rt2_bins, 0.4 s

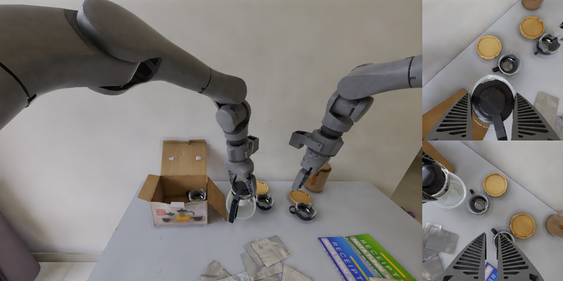R 385 -304 151, 14 11 -98, 61 -79 -1, 23. L 400 -100 129, 18 -18 -97, -72 -70 0, 88. Base. Camera -117 25 600, 89 0 -45, 0 -100 0

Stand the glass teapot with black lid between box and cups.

0 128 128 128 128 128 128 203 129 127 120 129 127 127 106 128 128 128
